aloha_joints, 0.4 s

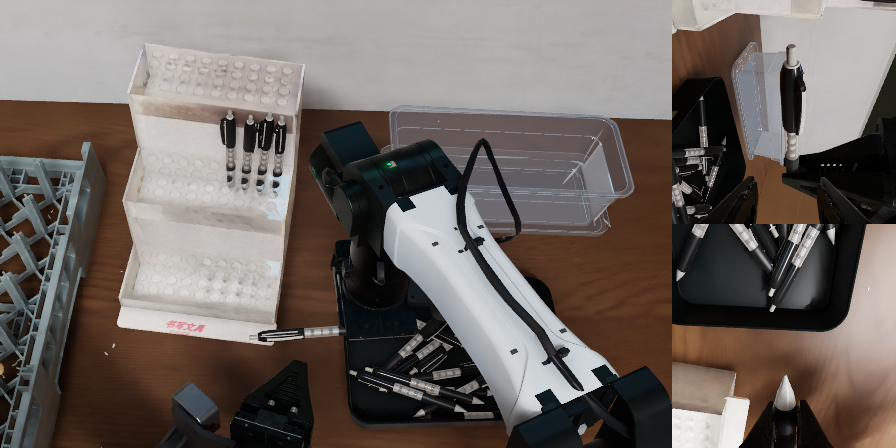R joints 24 110 99 -80 0 109, 331 -114 168, -2 -1 -100, -100 -7 2, 9. L joints -65 93 28 51 -43 -104, 273 -44 170, 93 -33 -17, 19 1 98, 28. Camera 2 -7 879, 53 -10 -84, -4 -100 9
[-1.137, 1.620, 0.495, 0.886, -0.757, -1.816, 0.30, 0.412, 1.912, 1.727, -1.399, -0.001, 1.899, 0.10]

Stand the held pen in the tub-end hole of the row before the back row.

[-1.060, 1.704, 0.567, 0.921, -0.667, -1.807, 0.29, 0.412, 1.912, 1.727, -1.399, -0.001, 1.899, 0.00]
